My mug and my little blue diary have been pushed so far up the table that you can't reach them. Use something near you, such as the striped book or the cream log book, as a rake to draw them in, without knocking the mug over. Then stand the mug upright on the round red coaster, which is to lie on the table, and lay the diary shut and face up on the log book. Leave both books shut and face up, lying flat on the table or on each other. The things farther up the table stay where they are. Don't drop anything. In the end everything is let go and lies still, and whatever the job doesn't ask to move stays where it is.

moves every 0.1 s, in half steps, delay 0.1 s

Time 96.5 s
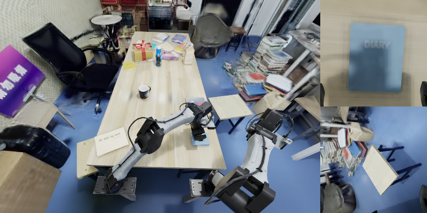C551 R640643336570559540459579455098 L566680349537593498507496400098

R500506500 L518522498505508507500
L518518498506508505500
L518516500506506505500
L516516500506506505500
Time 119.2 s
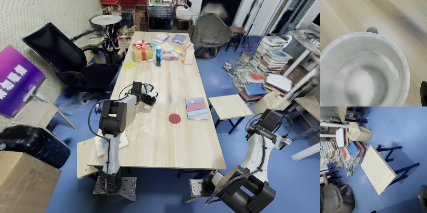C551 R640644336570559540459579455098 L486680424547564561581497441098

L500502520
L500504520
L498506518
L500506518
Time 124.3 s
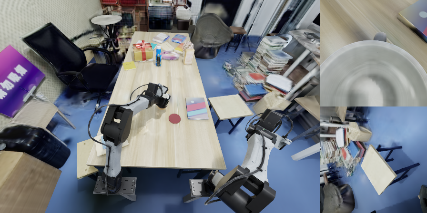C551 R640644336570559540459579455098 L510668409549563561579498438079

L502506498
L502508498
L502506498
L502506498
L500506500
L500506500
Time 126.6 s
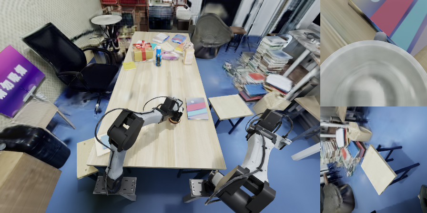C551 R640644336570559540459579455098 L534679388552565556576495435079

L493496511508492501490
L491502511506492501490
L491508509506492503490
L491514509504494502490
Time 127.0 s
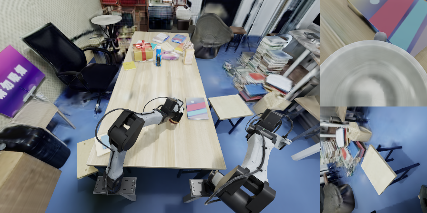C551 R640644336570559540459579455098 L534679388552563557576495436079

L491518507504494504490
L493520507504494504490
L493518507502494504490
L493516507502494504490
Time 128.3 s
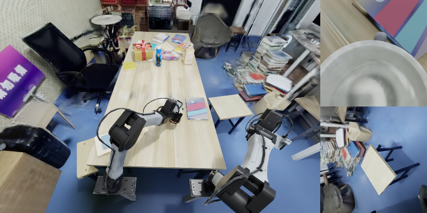C551 R640644336570559540459579455098 L533681389550563560578497438079

hold
L500500500500500500520
L500500500500500500520
L500500500500500502517
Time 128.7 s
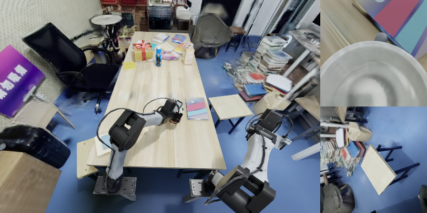C551 R640644336570559540459579455098 L533681389550562560578497438089

L498504498
L491494489
L484484480
L470462463
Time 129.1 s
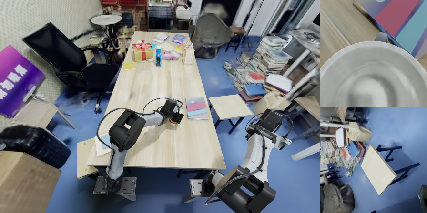C551 R640644336570559540459579455098 L533681389550563560578497438097

L457440445
L456408443
L457390447
L464372456
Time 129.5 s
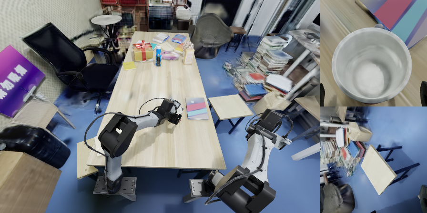C551 R640644336570559540459579455098 L527672382549564559578497438097

L471364465
L486396484506500497500
L500420502511500491500
L500460502507500495500
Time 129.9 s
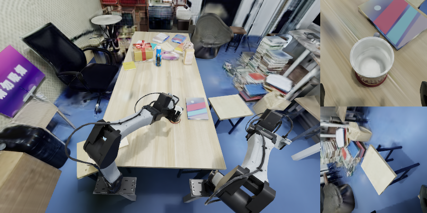C551 R640644336570559540459579455098 L523657376549565559578497438097

L500478500
L500478500
L498478500
L500478502
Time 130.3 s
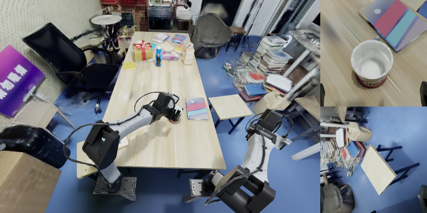C551 R640644336570559540459579455098 L523656376549564559578497438097

L500478502
L500484500
L500490500
hold
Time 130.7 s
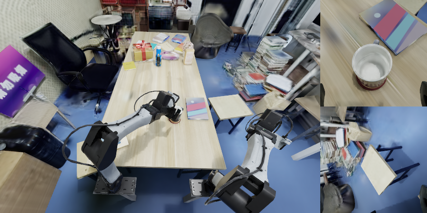C551 R640644336570559540459579455098 L523653376550563560578497438097

hold
hold
hold
hold
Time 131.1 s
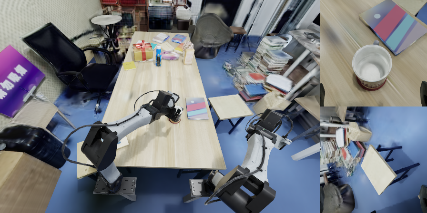C551 R640644336570559540459579455098 L523653376550562560578497438097

hold
hold
hold
hold
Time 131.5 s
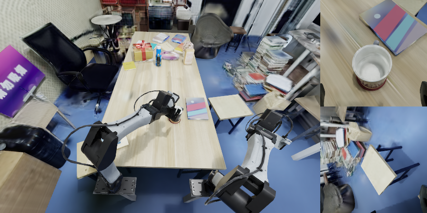C551 R640644336570559540459579455098 L523653376550562560578497438097

hold
hold
hold
hold
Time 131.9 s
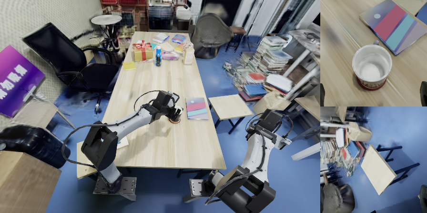C551 R640644336570559540459579455098 L523653376550562560578497438097

done
